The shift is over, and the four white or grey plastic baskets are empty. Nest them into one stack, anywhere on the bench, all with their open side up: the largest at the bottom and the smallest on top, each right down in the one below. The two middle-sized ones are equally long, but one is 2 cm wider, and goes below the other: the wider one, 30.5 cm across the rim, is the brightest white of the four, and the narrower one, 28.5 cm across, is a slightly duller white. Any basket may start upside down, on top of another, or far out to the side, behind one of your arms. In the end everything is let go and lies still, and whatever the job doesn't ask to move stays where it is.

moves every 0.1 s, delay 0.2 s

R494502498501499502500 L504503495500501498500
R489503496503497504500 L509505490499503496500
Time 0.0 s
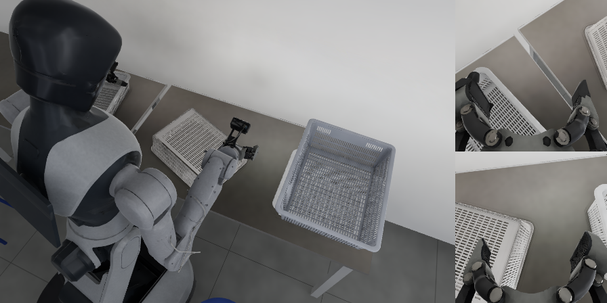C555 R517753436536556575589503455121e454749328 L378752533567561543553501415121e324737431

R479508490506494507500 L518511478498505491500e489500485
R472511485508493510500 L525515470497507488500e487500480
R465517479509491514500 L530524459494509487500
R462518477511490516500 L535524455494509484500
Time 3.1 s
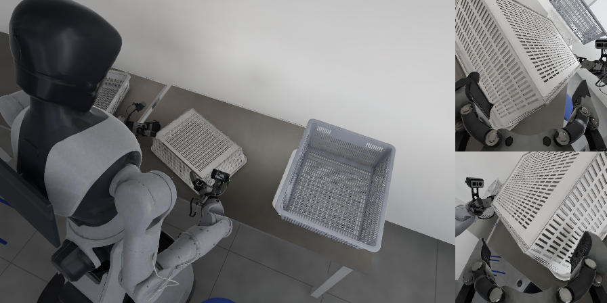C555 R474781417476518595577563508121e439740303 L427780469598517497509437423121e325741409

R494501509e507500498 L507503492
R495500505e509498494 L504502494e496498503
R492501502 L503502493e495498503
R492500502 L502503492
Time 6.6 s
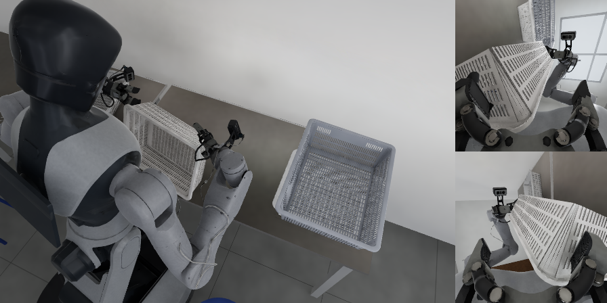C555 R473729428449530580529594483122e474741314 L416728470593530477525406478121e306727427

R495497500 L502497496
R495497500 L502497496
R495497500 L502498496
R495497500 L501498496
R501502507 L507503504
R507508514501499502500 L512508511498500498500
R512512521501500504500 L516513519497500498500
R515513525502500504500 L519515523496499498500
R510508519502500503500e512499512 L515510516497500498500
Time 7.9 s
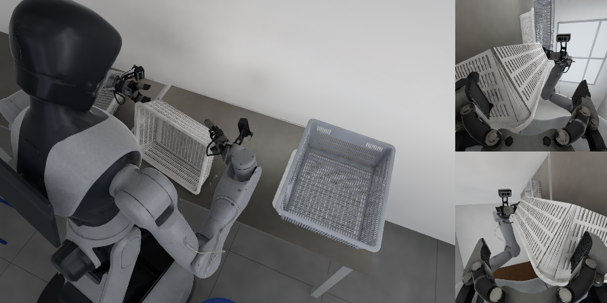C555 R484737441449526582523596484122e480742324 L425736484594526478523404484121e316730437

R515509528501501505500 L521510523496499498500
R513508526501501504500 L519510520496499498500
R512509525501500504500 L519511520496499498500
R514511526501500505500 L521513522496499498500
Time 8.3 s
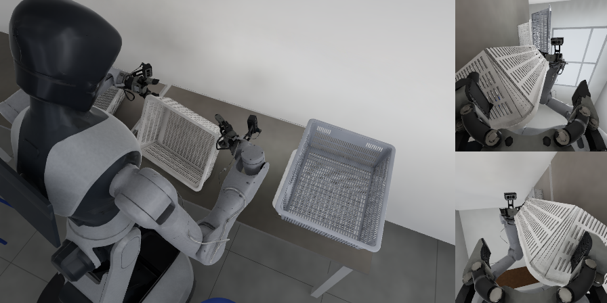C555 R492740451450523584518597484122e483742333 L431739495595523480521403489121e324731444

R512510524500500504500 L520512519496500498500
R511511524500501504500 L520514518496499499500
R512513526499503503500 L521516521496497500500
R511511524499503503500 L519514518497497500500
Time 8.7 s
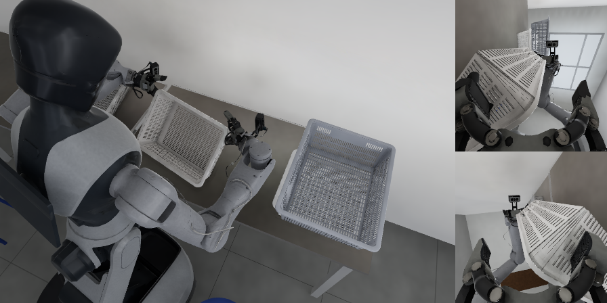C555 R499746460451521585512598483122e485741342 L438745504596520481520402494121e334731450

R508516520500503503500 L516519515496496500500
R508523519500504504500 L514526513496495500500
R505523515498503504500 L512526509496496500500
R501525511498503503500 L510528505496497501500
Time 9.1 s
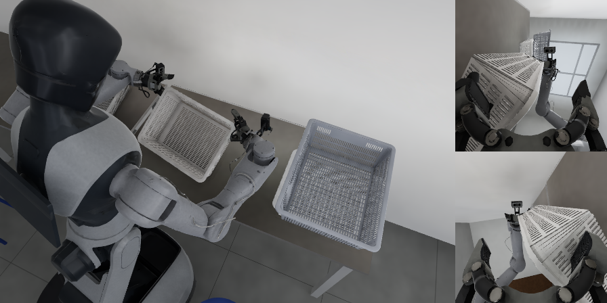C555 R506754468457521588508598481122e486740349 L443753513597521488521402499121e342730453

R500528509499504503500 L509532503496496501500
R498528506499503504500 L507531500496496501500
R497526505499503503500 L506528498496497500500
R496522505499502502500 L506524498497498500500
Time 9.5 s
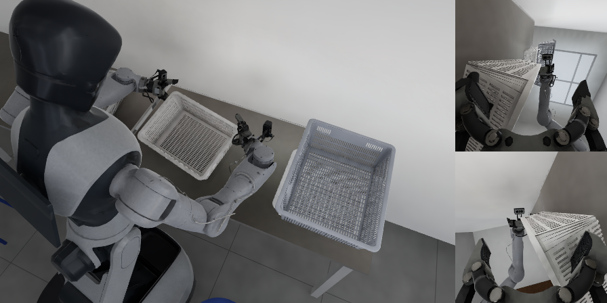C555 R508765470461522590503597477122e485740353 L444764517597522493523403505121e347730454

R495519504499501502500 L506522497
R495514505500501502500 L507518496498499500500
R495510505 L507513496
R494508505 L507511495499500499500
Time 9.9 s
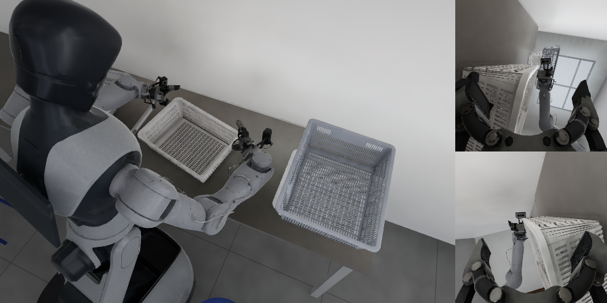C555 R509775470465523591500597475122e484740355 L444774518597523496523403509121e351730454

R493506505501500501500 L507509494
R492507504 L506510492
R490507504 L506510492498500500500
R491508503 L505511492
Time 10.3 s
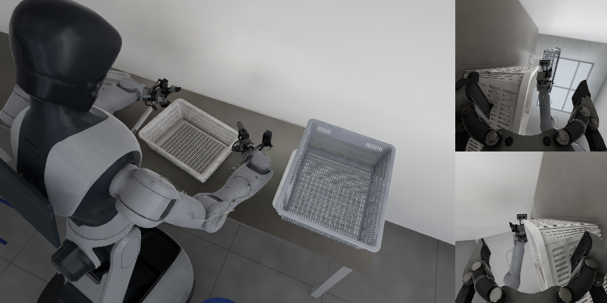C555 R510778471467522592499597476122e483740356 L445777518598522498522403509121e354730455

R492507503499499501500 L505511492
R492506502 L505509492
R493503502 L505505493
R493501503 L505503493
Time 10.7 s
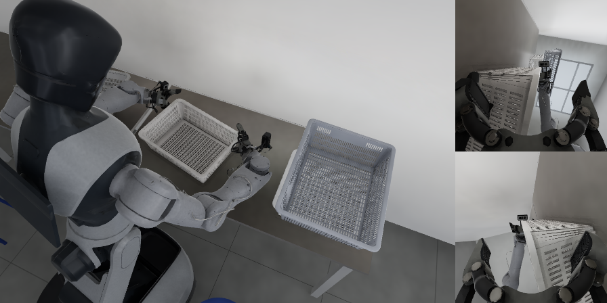C555 R510780471467523592499597475122e483740357 L445779518598522499522403510121e355729455

R493500503 L505503493
R493500503 L505503493
R493499503 L505503493
R493499503 L505502493
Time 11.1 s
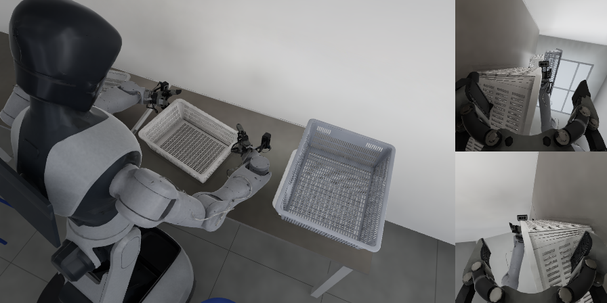C555 R509781471467523592499597475122e483740357 L445780518597522499522403510121e356729455

R493500502 L504502493
R493500502 L504502493
R493499503 L504502493
R493499503 L504502493
R493500502 L504502493
R493500502 L504502493
R502494496496498495500 L496497500504501507500
R510489490491498488500 L488492506508501513500
R516474489491500485500 L484476510511501513500
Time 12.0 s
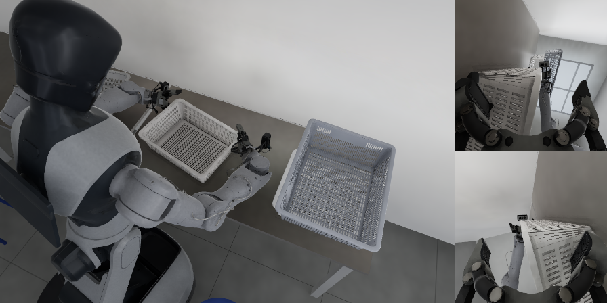C555 R509781471466526590500596472122e484740355 L445780518596526498526404509121e352729455

R514464490492500486500 L486468508510501512500
R509454493494498488500 L496460501509502509500
R509449494494498490500 L502458497508503507500
R513452490493495488493 L516468489510507507493
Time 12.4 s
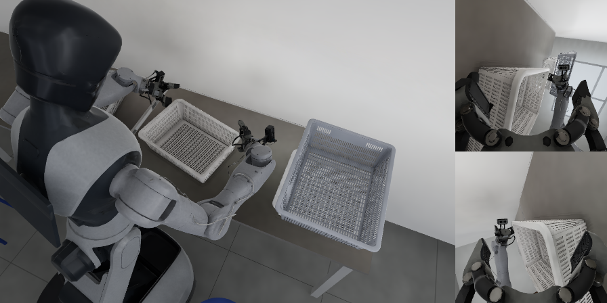C555 R514769467472544586517590460122e488738349 L440768521590543502543410497121e343729454

R517456487492492485493 L525479483512510508493
R524463482489491482489 L536491473513514508486
R527466479488490481492 L541499470515516508490
R530467476487490480488 L539503465516517508486
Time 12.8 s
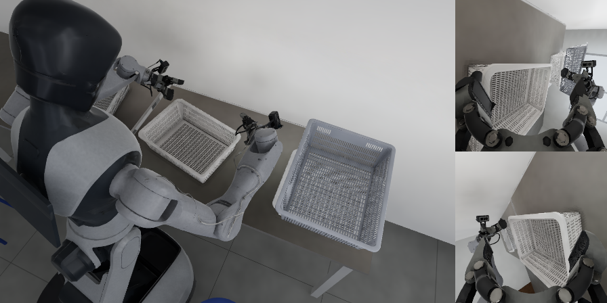C555 R520754461474560576538579451114e498731346 L449759515585553498551417477111e342727457

R531466476487490480492 L534501465516517508491e522498504
R530463475487491480488 L525499465517517507488e515498503
R529462474487492480492 L520496465517517506492
R528461473487492479488e524454493 L510497465517518506491
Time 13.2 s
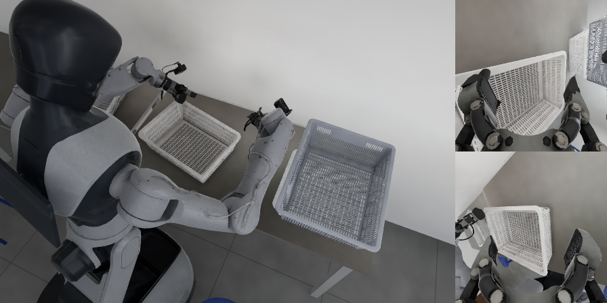C555 R531743450483579559563555445100e510716345 L462760502576564493551433447095e349725460

R527460472488492479492e524446487 L505497467518518505495
R528462468488493478492 L499497468518517505500
R529464465489494477495 L496497466517517505500
R526471463490494476500 L492497466517518504500
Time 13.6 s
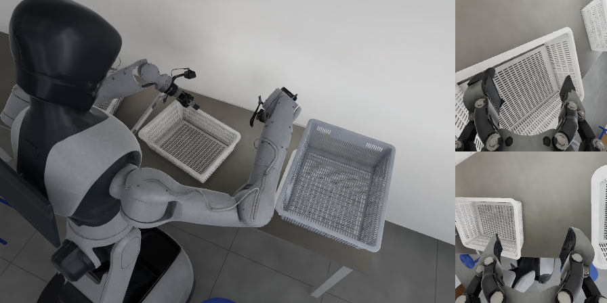C555 R540731440498590544579528446089e518701343 L464759490570571492542451424087e349723462

R524476461491494476500 L489497466517518504500
R522489459493493476500 L486498467517518504500
R520498458494493476500 L485498467517518504500e489498500
R518511455495493476500 L483499467517518504500e489498500
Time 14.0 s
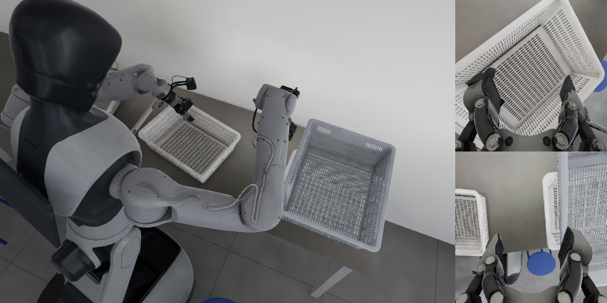C555 R551721424529590533588488454086e520686329 L460758475562578494519477405087e344721463

R516519454496492477500 L482499465516519504500
R508516468496496487500 L479501466516519504500
R501508485497499497500 L479500467516519504500
L478500466516519504500
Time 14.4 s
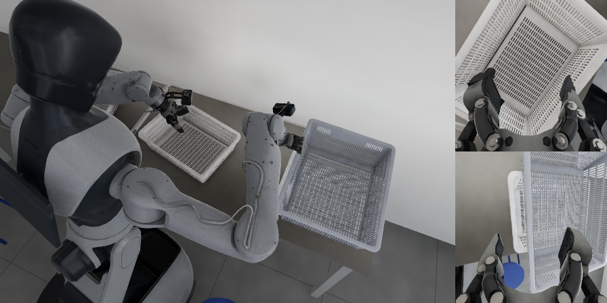C555 R558726408551580531584461463086e517684314 L453758462556583498494502400087e340719464

L478500466516519504500
L476501466515519505500
L476501466515519505500
L476501467516519504500e499489508
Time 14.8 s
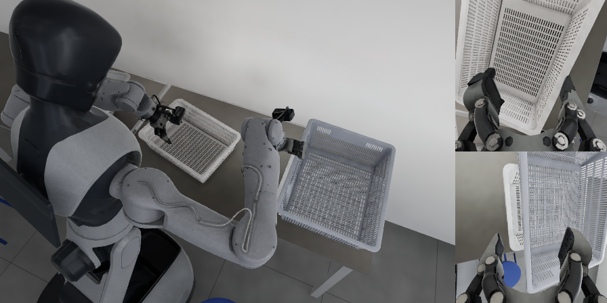C555 R558726408551580531584460463086e516684312 L443758448550586503467522408087e336716465

L476501466515519504500e502489509
L485500480509511503500
L496500492502503501500
hold
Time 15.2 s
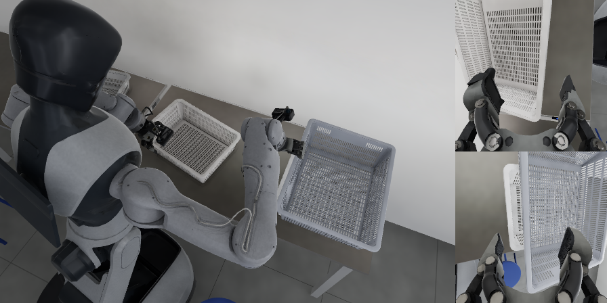C555 R558726408551580531584460463086e516684312 L435758437546588508446536424087e336714467

hold
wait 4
R502506500498501501494 L501506501502500502493
R503512500496502502494 L501512502503499504493
R506526500491504504483 L502524503506497507483
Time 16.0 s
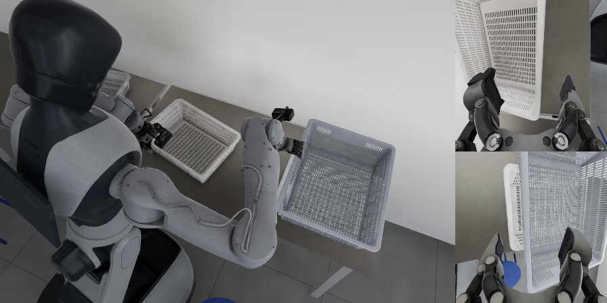C555 R558726408551580531584461463084e517685313 L435759437546589510446536424085e338714467

R508537501488506505486 L503533505508495510486e533504502
R510543503488506505482 L504540504507496511482e535501503
R511543504489505505489 L506539508508498510489
R512538503493503504491 L506536508505498506492
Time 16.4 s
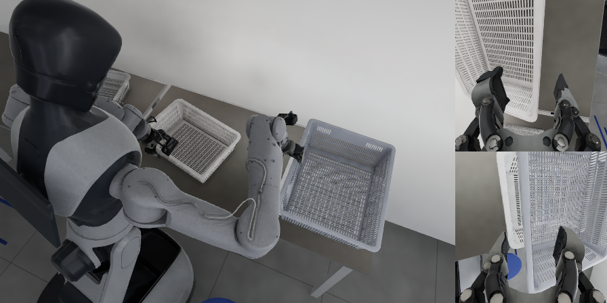C555 R561736408549586518584460463067e519687319 L436769438535592519446536424067e345717467

R512533503496501502500 L507532506502499503500
R511527501e501500508 L505526506e509496502
R509523501e501498506 L505521504e509493505
R507510500500501500460 L503510504501500500460
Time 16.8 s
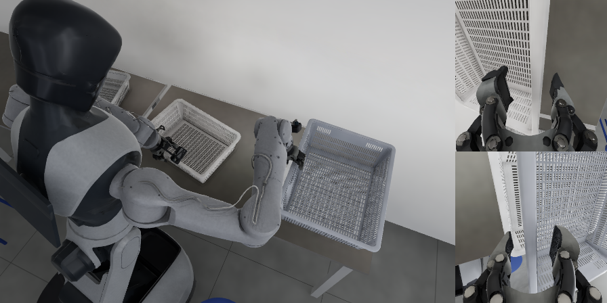C555 R566752409545589509584461463056e520691328 L439784442528593525445536425057e353718466

R503502500500501500460 L501503502500500500460
R501499501500500500460 L501500500500500500460
R501499501500500500475 L500500500500500500475
R501500500500500500488 L500500500500500500489
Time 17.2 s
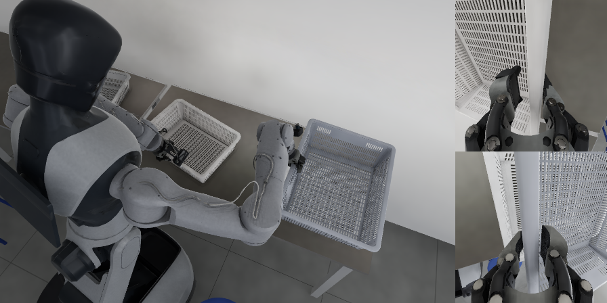C555 R568755409545589508584461463012e520691329 L439787443527593525445537425011e355717467

R501499500500500499494 L501499500500500500495
R501499500500500499494 L501499500500500500495
R501499500500500499494 L501499500500500500495
hold
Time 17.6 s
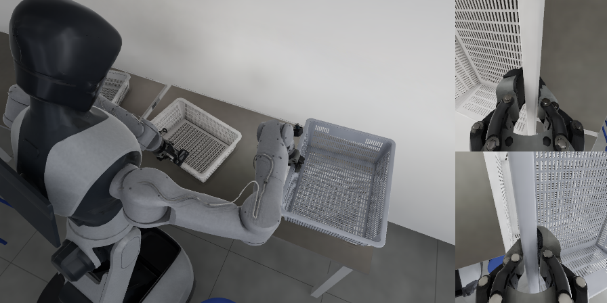C555 R568755409545589508584461463006e520691329 L439787442527593525445536425006e355717467

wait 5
R496488502500499500495 L498488504
R492476503500497500495 L495475506500499500495
R481471509501491500495 L488469516500496499495
R471474513501487501495 L482471523500495499495e480473517
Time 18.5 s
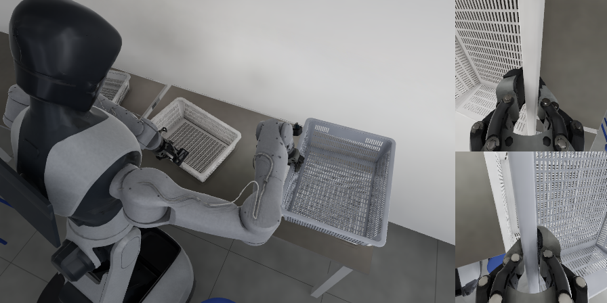C555 R566751409545589508585460465006e520690328 L438783443526593525445536425006e353714468

R457481516501482501495 L473476535501492499495e470468518
R450485519501479501495 L469477540501491499495
R445489519500477501494 L463480542500490500495
R445491518500476500495 L464479542500490500495
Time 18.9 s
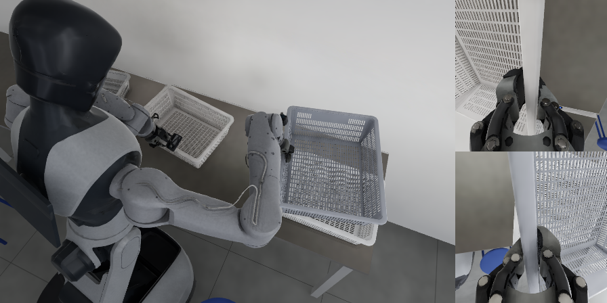C555 R554743414542589518590461482006e520688326 L430774453525593527452536420006e345706473

R444495516500476501495 L464479542501489500495
R443497516501476501495 L464479541501488499495e459469497
R443502513500476501495e501496502 L463479540500488499495e460468493
R442507511500476501495e501497504 L461479540500487500495
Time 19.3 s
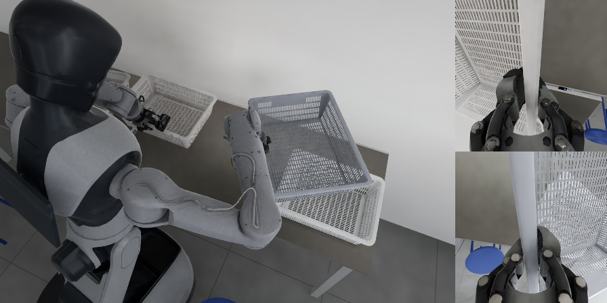C555 R529740422532589532591462516006e520687325 L414765471520593530466535413006e326695473

R443513508499477501495 L460478539501486500495
R443516508500478501495 L459478537501485499495
R443523505499479501495 L457478535501484499495
R444526503499480501495 L456478533500484500495
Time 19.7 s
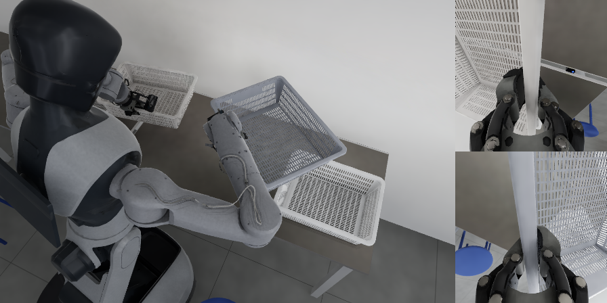C555 R507744426519589541581462544006e520687327 L398757486514593533483535408006e312684468

R446531501499481501495 L455477531500483500495
R447533500498482501495 L454477532501481499495
R448537498498484502495 L471486520501488500495
R449538499499484502495 L490495508501495500495
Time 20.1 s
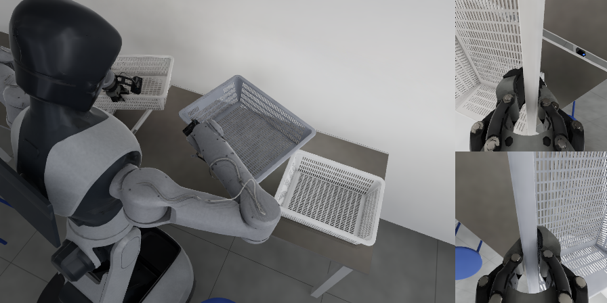C555 R487755427509590544567462564006e520692333 L380748497506594534505534406006e302677461

R451541498498485501495
R451541499498485501495
R469526498498491502495
R487510497498497501495
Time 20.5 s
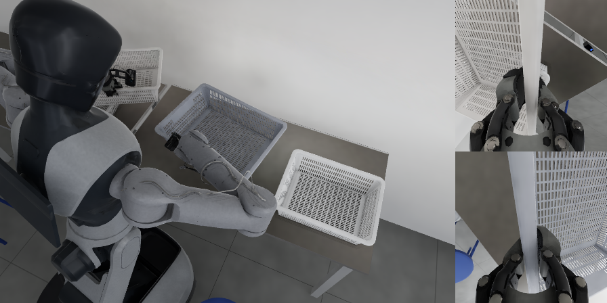C555 R468770428499590544552463577006e519698340 L377747499505593535509535407006e299675458

hold
hold
hold
hold
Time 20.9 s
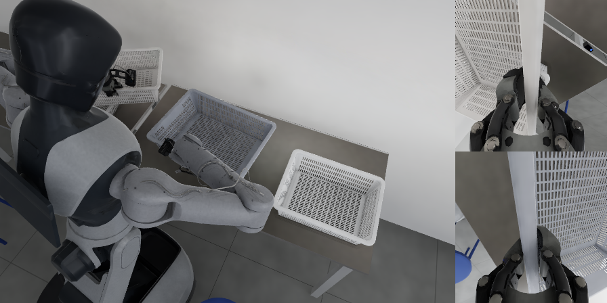C555 R465772427497590543550464579006e518701343 L378747499505593535509535407006e299675458

R499504500
R500507500
R500514499
R500520498
R500522497
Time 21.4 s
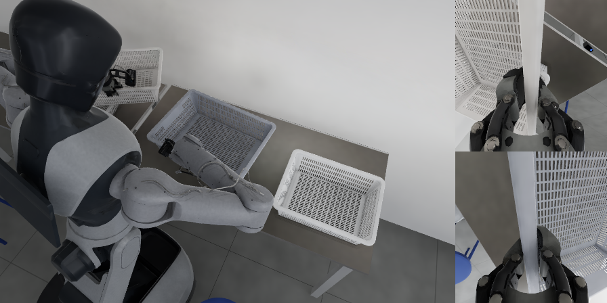C555 R466775428497590543550464579006e518702343 L378747499505593535509535407006e299675458

R500521497
R499517498
R499514498
R499508499500500501515
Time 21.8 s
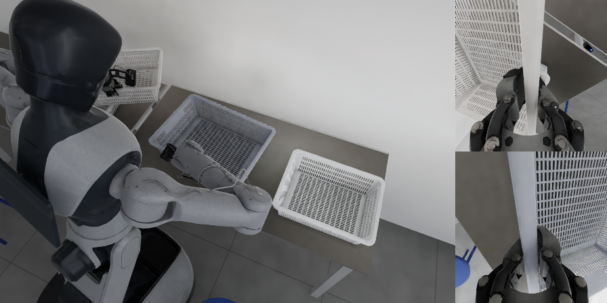C555 R466783427497590543550464579006e517704343 L378747499505593535509535407006e299675458

R500505498500500500514
R500504497499500500512
R499503497
R499503497
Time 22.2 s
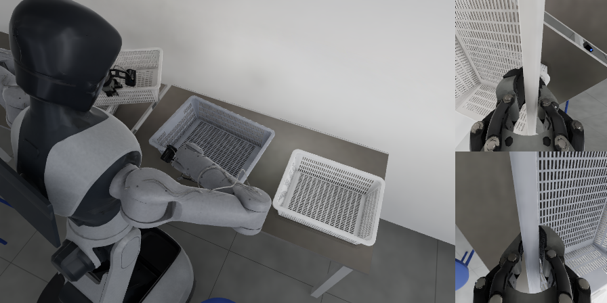C555 R466784428497590544550463578019e517705343 L378747499505593535509535407006e299675458

R499502497
R499502497
R500500497500500500525
R500497497500500500525
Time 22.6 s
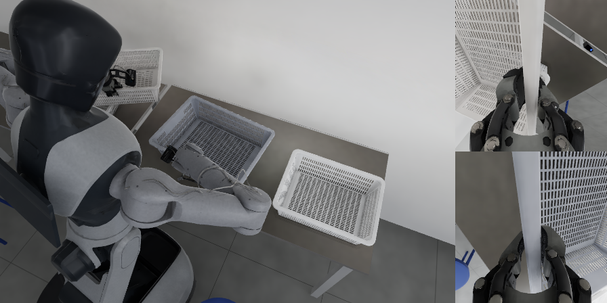C555 R466784427497590543550464579019e517705343 L378747499505593535509535407006e299675458

R500497498500500500517
hold
R501499501
R501499501
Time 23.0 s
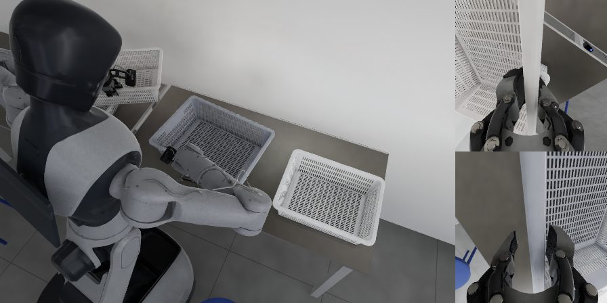C555 R465784426497590543550464579044e517705342 L378747499505593535509535407006e299675458

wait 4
R503481491500500500507
R505463483500500500507
R516459480503497501510
R526466479505494502507
R545477476506493503510
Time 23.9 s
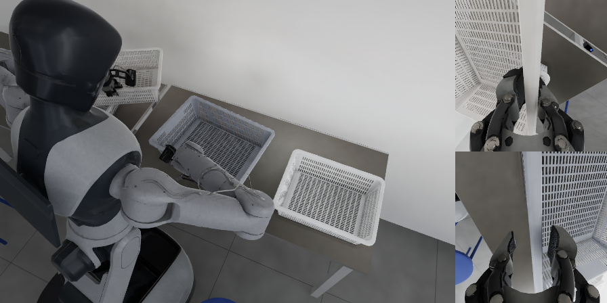C555 R467773421494590544548464580052e518698332 L378747499505593535509535407006e299675458

R555483476508491504507
R566489473507492504510
R569492472507492504507
R570492472506492503511
